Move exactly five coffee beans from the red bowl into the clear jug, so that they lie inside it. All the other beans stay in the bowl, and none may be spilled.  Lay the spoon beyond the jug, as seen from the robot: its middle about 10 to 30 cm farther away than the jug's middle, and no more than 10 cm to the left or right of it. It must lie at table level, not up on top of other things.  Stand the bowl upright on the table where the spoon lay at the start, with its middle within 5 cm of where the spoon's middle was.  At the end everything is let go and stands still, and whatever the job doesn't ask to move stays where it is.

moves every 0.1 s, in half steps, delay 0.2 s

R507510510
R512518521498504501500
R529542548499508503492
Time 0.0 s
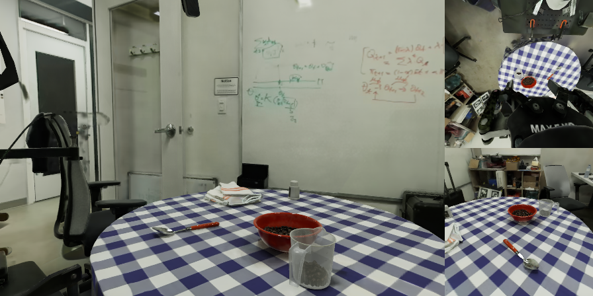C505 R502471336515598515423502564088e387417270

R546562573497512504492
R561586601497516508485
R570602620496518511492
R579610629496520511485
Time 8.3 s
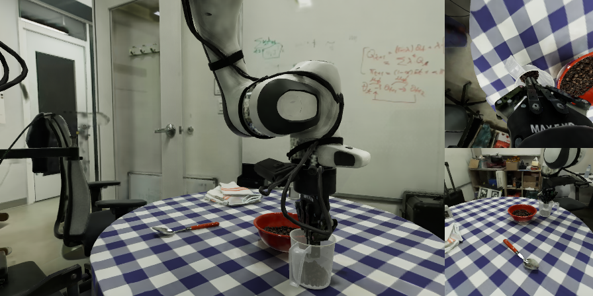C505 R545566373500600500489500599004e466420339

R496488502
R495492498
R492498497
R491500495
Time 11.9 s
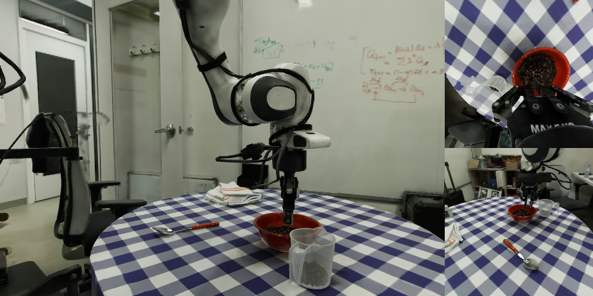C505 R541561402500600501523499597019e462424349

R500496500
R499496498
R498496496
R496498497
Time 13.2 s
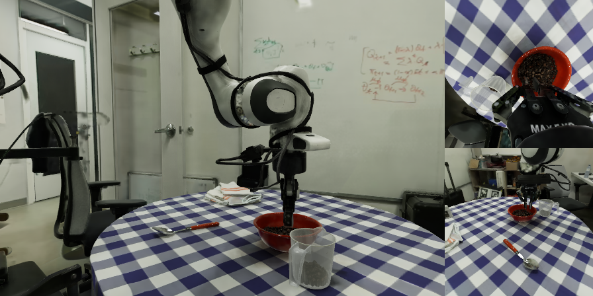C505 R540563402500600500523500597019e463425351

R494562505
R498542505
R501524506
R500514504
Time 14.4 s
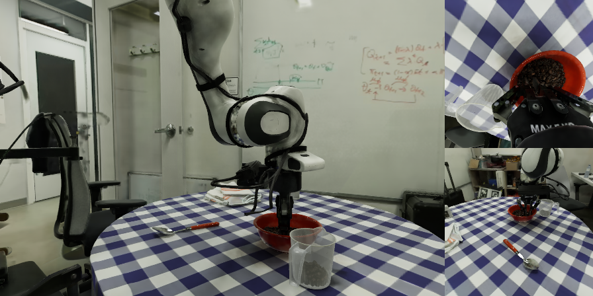C505 R538572403500600501523499597019e465429353

R501504497
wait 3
R501502497497500499482
R501500497497500499482
R501500497497500499484
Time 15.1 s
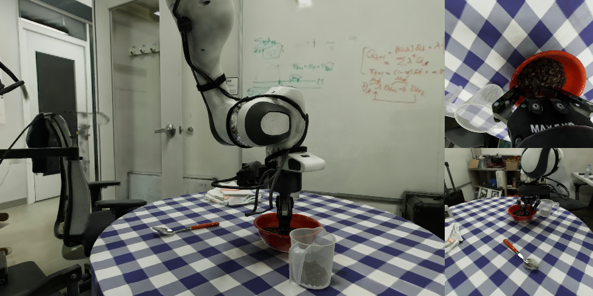C505 R538573403500600501523499597017e465429353

R498502496498500501495
R496492497
R496484497
R496458497
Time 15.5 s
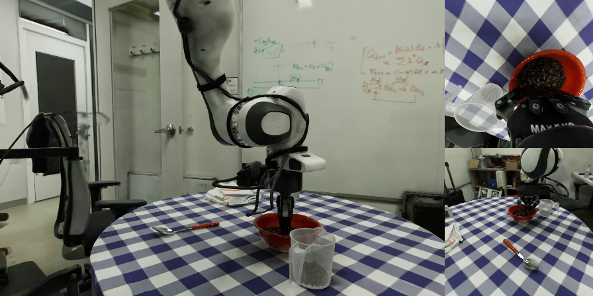C505 R539573403500600501523499597004e465429353

R496432497
R502386486
R508346479
R527334445497496499497
R539342415
R551388383500494500497
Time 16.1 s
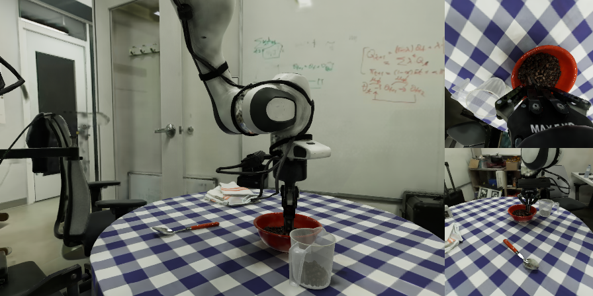C505 R542560400500600501523499597004e464424349

R558430362500492500497
R548492373498494501497
R537534396499494503497
R515558444
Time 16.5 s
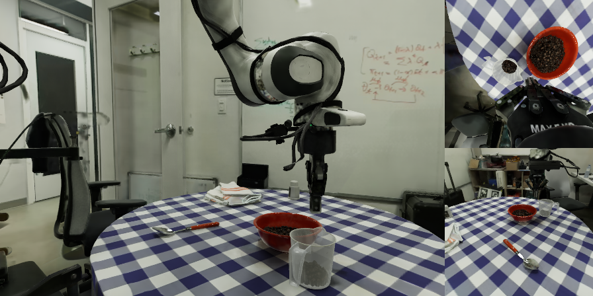C505 R554550382501600501521499598004e463419341

R508570483
R500558509
R485560514
R476556509
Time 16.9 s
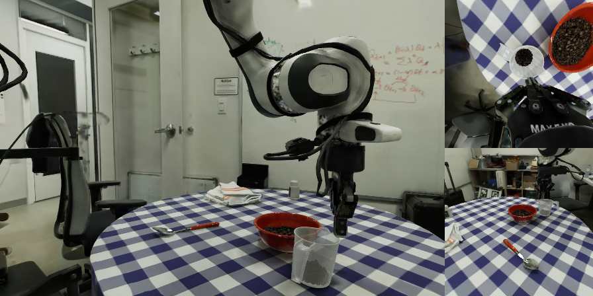C505 R559557374502600501519499598004e468422340

R468552506
R484528508
R498496510
R506476513
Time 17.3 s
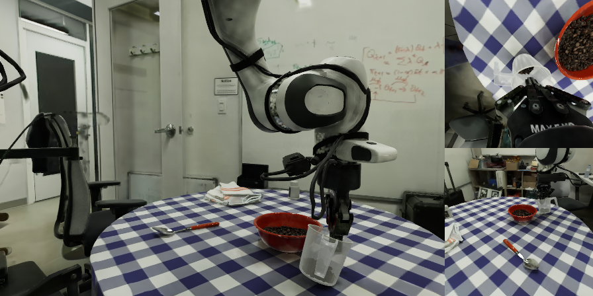C505 R555567373498600499519502598004e470425342

R507470514505500496497
R503472512
R499478507
R495486504
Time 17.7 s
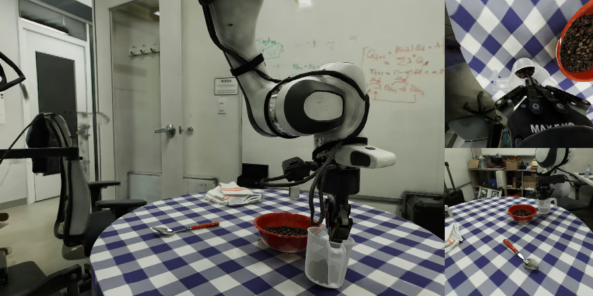C505 R556566374500600500519500598004e471426343

R491496500
R489502496
R491504495
R494502496
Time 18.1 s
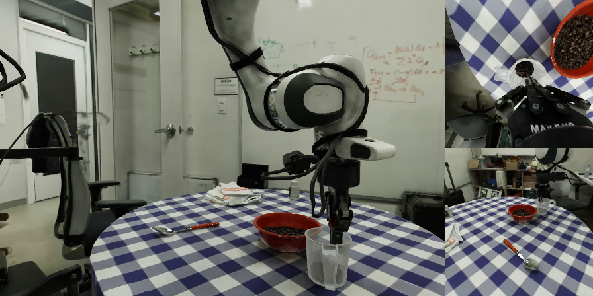C505 R557563375500600501519499598004e470425342

hold
hold
hold
hold
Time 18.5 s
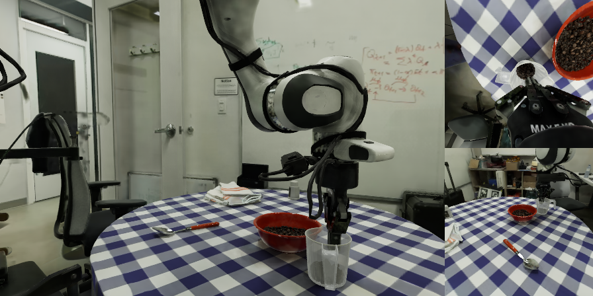C505 R556564375500600501519500598004e470424342

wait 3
R495502498
R487502495
R481500493
R478498495
R483496497499500498515
R488496499499500498515
R496496500499500498514
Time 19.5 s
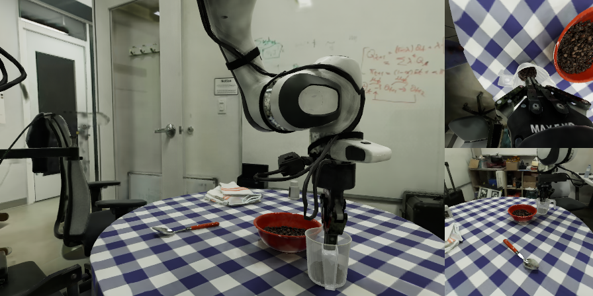C505 R553564374499600500519500598004e469423341

hold
R502484499
R502470499
R502436499
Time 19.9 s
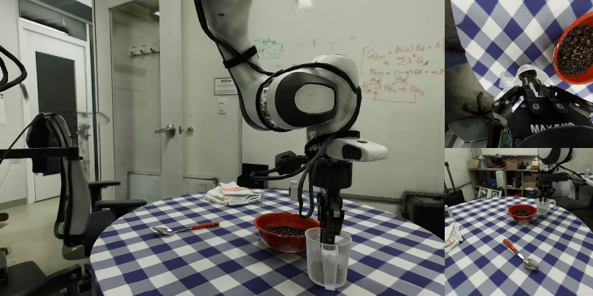C505 R552563374499600501519499598019e468422340

R500408496
R489404501496480500500
R478410506491462500500
R470440512487442502510
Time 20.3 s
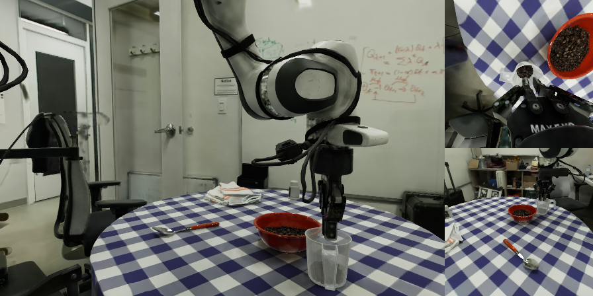C505 R554554375502600502516498599019e464419338

R467466514486432502510
R467490515486426502508
R472502516485424501500
R474516515485424501500
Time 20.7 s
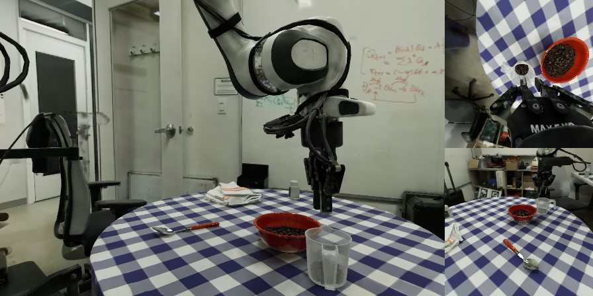C505 R550546379503600498485503599029e460414336

R478524515487424500500
R489538510490444498500
R501550502493464499500
R511560495495480498500
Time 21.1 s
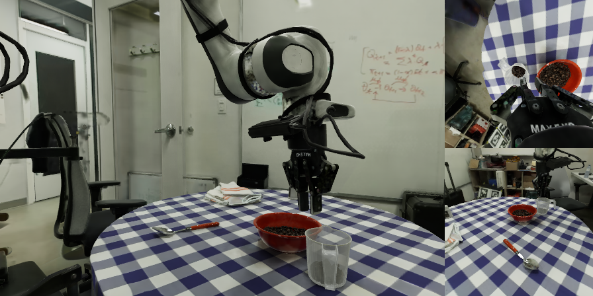C505 R545548382504600493451508587029e459414337

R517566494496490497500
R520564495496494497500
R520560495
R520542495
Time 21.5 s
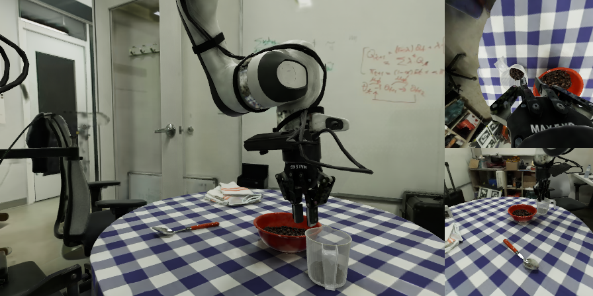C505 R544556381505600493446509583029e461416339

R519526498
R520514500
R520510500
R520508500
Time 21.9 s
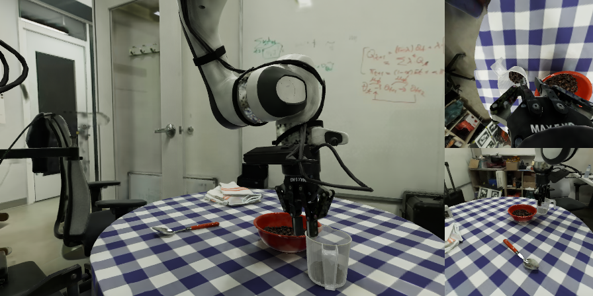C505 R544560381505600492445510583029e463419341

R520508500
R518508500
R516508501
R510508502
R504504503
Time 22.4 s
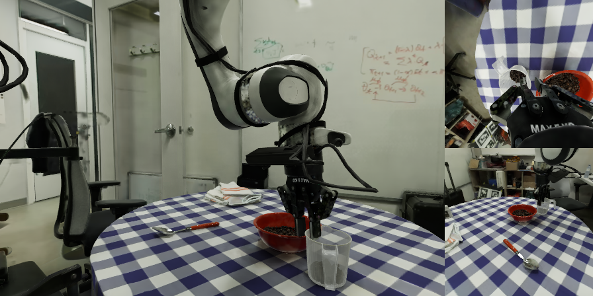C505 R546560381506599492445510583029e464419341

hold
hold
hold
hold
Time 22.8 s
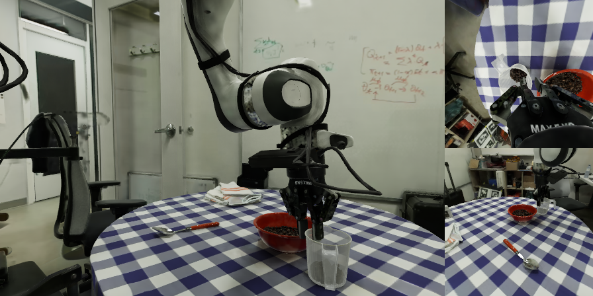C505 R546561381506599492444510582029e465420341

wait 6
R499496498500500500472
R499496498500500500472
R497496499500500500474
R497496499501500502485
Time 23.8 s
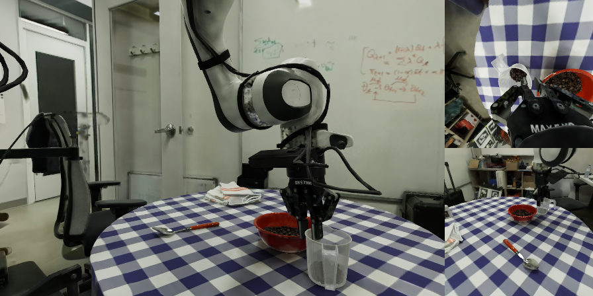C505 R546561381506599492444510582016e465420341

R496498497501500502495
R496498497
R497498499
R496498500
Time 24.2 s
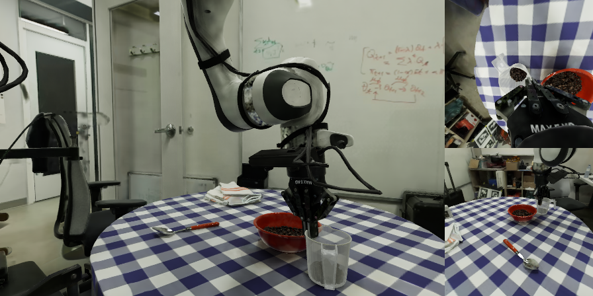C505 R547561381506599492444510582004e464420341

R494486501501504502497
R492476502501510502497
R485476501501530502497
R477480502501552502497
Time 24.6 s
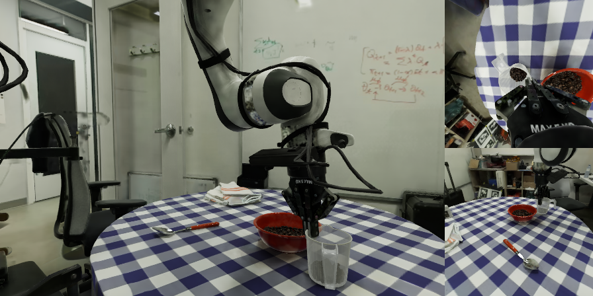C505 R547560381506599492445510583004e464419341

R471494505498562501497
R469506506498566501497
R477518507498548501497
R485524505498530501497
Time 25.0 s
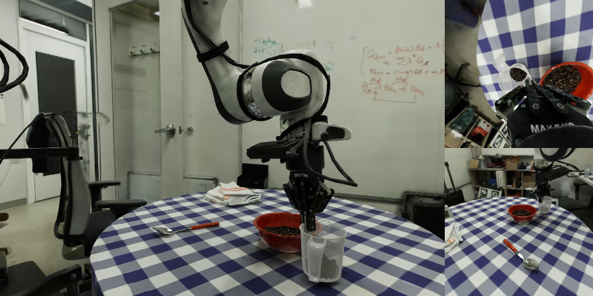C505 R544558381504600491468510594004e462418340

R495522503498516501497
R501518502498510501497
R504514503499508498497
R504512505499506498497
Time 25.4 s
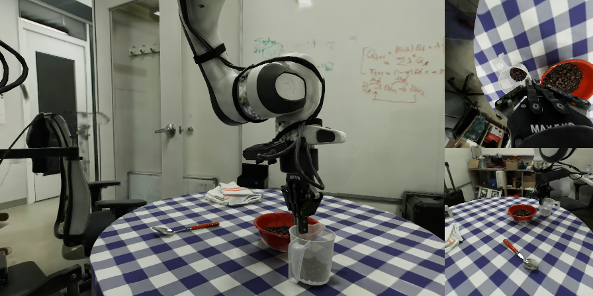C505 R542559381502600491477509597004e462418341

R503512505499506498497
R503512505499506498497
R503512507
R505508506
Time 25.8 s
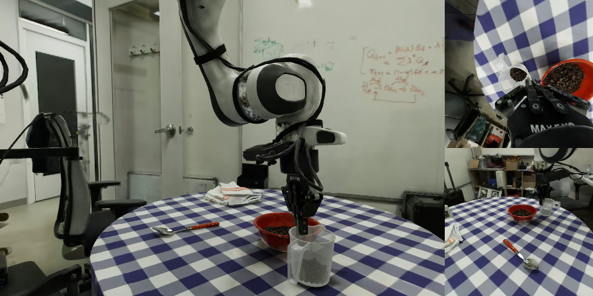C505 R542560381502600490479510597004e462419342

R507506506
R511502504
R508500503
R505500502
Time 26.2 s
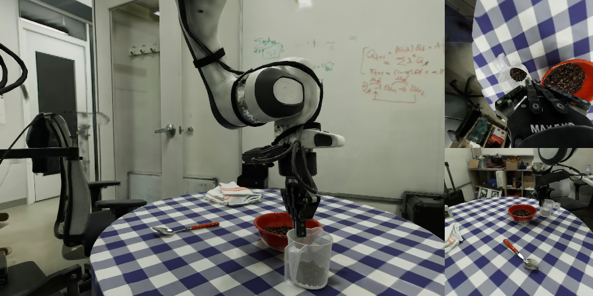C505 R541561381502599490480510597004e462419343

hold
hold
hold
hold
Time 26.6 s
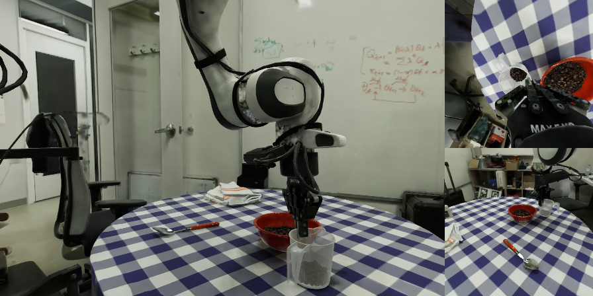C505 R542561382502599490480510598004e462420344

R500498500500500500523
R500498500500500500523
R500498500500500500521
R497498499501500502511
R500484500
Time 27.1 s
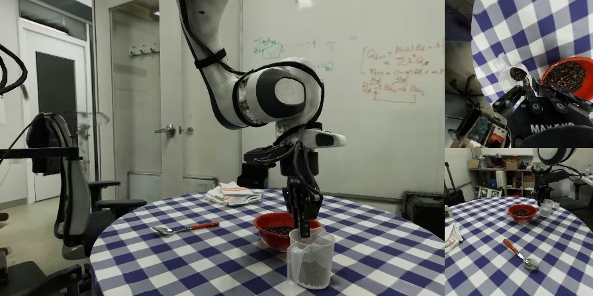C505 R542561382503599490480510598025e462420344

R500470500
R499436512501502502500
R495404518501504502500
R477408564504518505492
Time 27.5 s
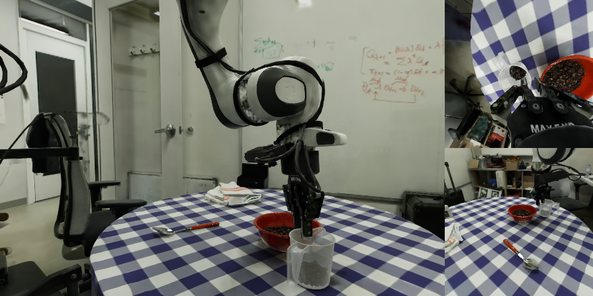C505 R544559383503600491480509598027e461419343

R459426606509528505492
R446466634512536506494
R441502646512538506500
R457548609507530506500
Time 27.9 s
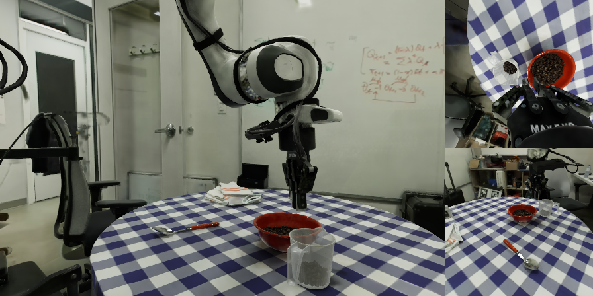C505 R541547397503600497492503600018e458417343

R474584572503522505500
R496590533502512504500
R508582512501508502500
R511552504
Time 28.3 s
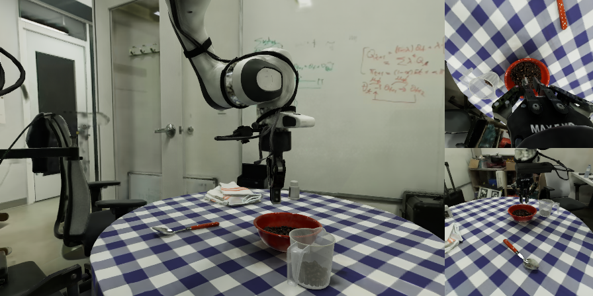C505 R534555411500600500504500600019e457420349

R508524503
R506506504
R504498505
R504498503
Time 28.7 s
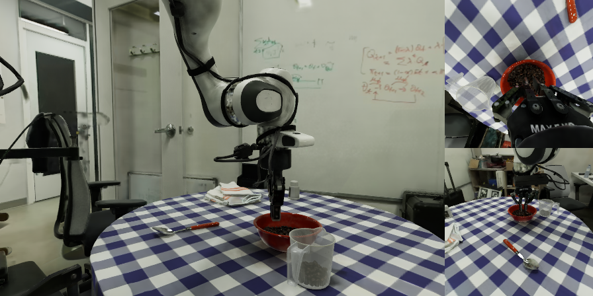C505 R535561411501600500506500600019e460425353

hold
hold
hold
hold
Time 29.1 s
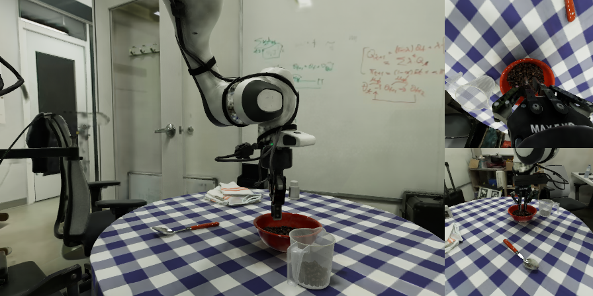C505 R535561411500600500506499600019e460425352

hold
hold
hold
hold
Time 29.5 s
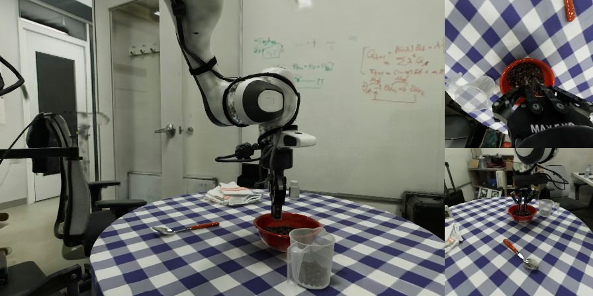C505 R535561412500600501506499600019e461425353

hold
R496514500
R491530500
R487550502
R488564503
R493564503
R498556501
R503536501
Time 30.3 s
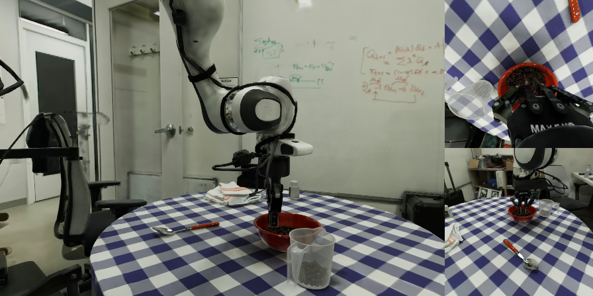C505 R533568412499600500506500600019e462428354

R507518501
R506506504
R504506503
R504506503
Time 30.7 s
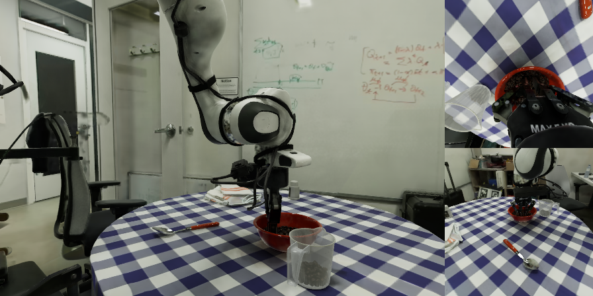C505 R533572411499600500507500600019e463430356

R504506503
R504506503
R504504503
R503504501
R501504502
hold
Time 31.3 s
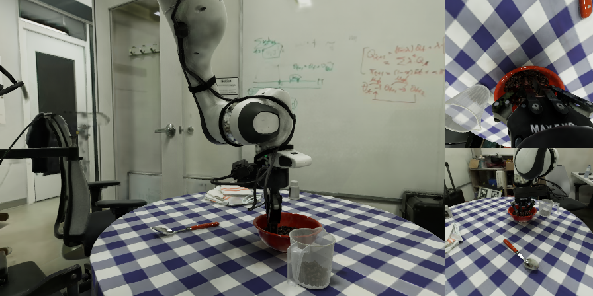C505 R533572412500600500507500600019e463430356

hold
hold
R500502500500498500482
R500502500500498500482
R500500500500498500484
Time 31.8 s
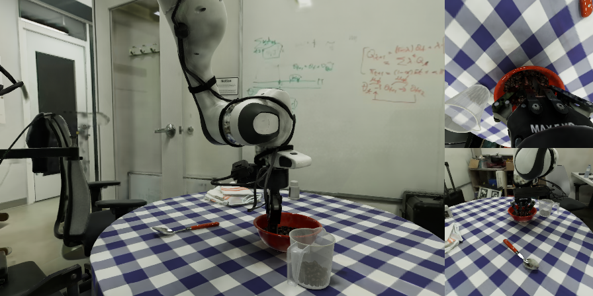C505 R533573412500600501507499600017e463430356

R496502497498498501495
R496492495
R496482495
R496452495
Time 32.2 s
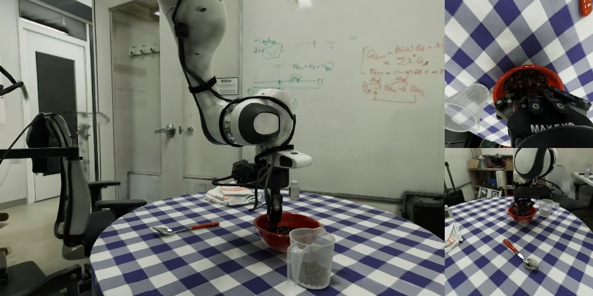C505 R534572413501600501506499600005e463429355

R496420495
R500374476
R502336453
R512340399
R515362354
R515410318495500503496
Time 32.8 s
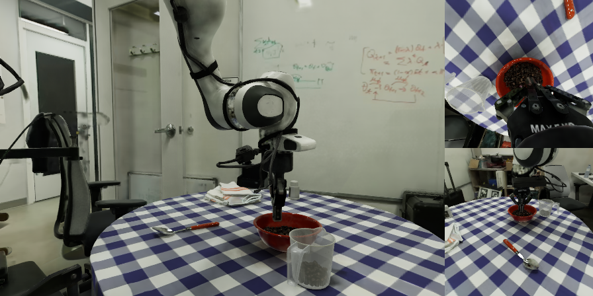C505 R538557411501600503506497600005e461424350

R516448300495500504496
R508498317495500504496
R504532341
R496560398
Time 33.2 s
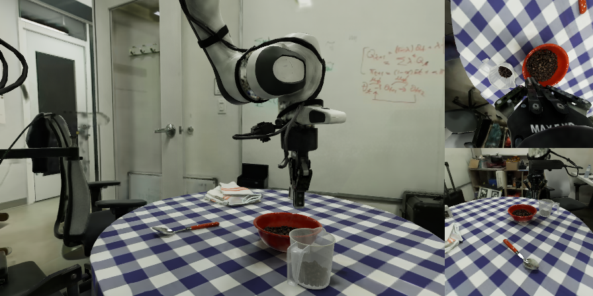C505 R545549386500600501507499600005e460416340

R488576446
R486568480
R488558497
R492530502
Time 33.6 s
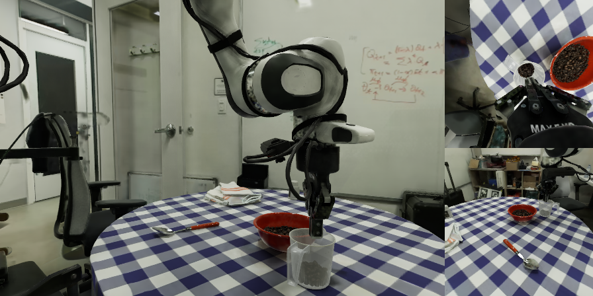C505 R546560373500600500507500600005e463417338

R496506500
R499488498
R500480500
R500480500
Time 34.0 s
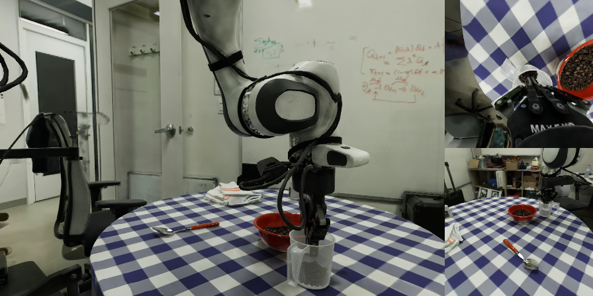C505 R545566373500600500506500600005e466421341

R499480498
R496482497
R495484498
R492488497
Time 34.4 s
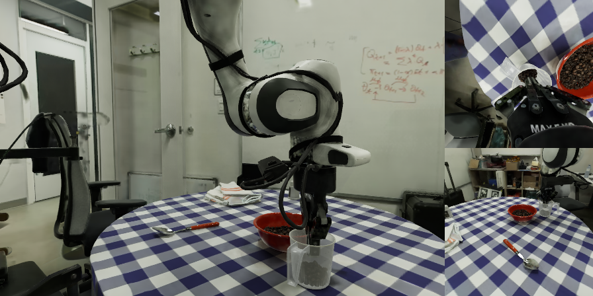C505 R546565373501600500506500600005e466420340

R489494496
R488498494
R489500496
R492500497
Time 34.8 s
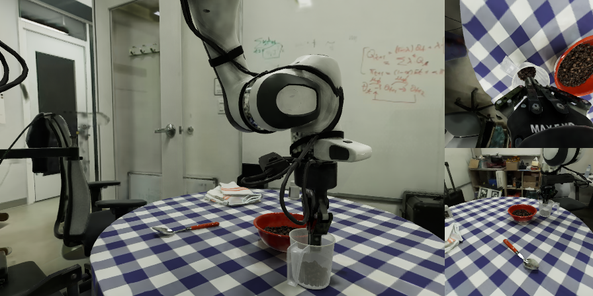C505 R546564373501600501506499600005e465419340

R496500500
hold
hold
hold
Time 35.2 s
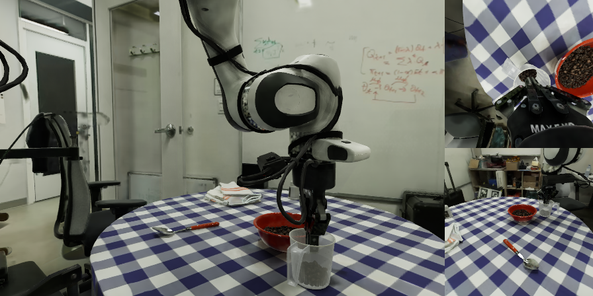C505 R544564373500600501507499600005e465419339

R501500502500498500514
R501500502500498500514
R503498501500500500513
hold
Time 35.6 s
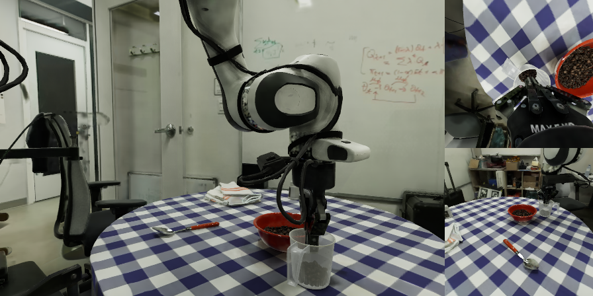C505 R544564373500600501506499600015e465419339

R503484501
R503468501
R506430504
R508396507497498499500
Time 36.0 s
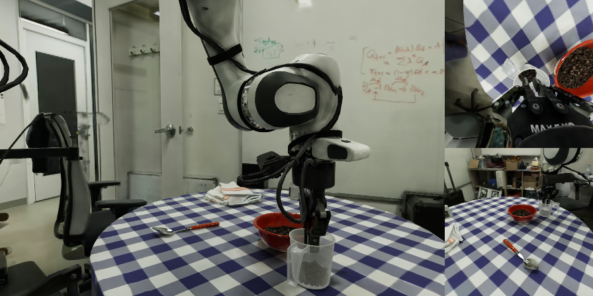C505 R544562373500600501506499600019e463418338

R508396554497490499500
R505412599496484497500
R501460637496480497500
R502506654494476496500
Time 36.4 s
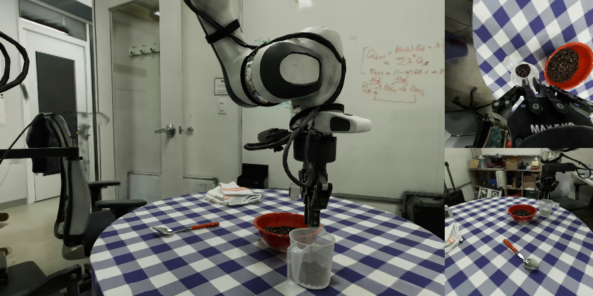C505 R545548379499600503501497600019e460415336

R507564623494482496500
R518606589492488497500
R526614545492496497500
R534602524493500494500
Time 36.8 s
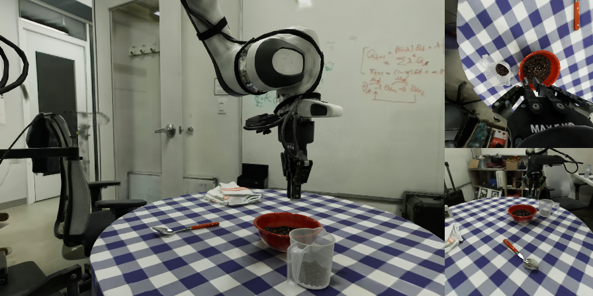C505 R541548399498600503489497599019e459417342

R532568516497502495500
R528540513499502494500
R524520513501502493500
R521512512502502495500
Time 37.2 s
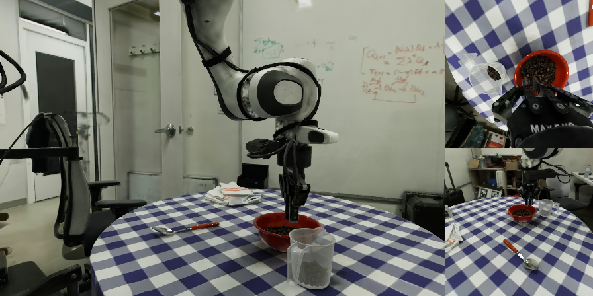C505 R542559401497600500488500599019e464423347

R520512510502502495500
R518514509502502495500
R517516508
R512514506
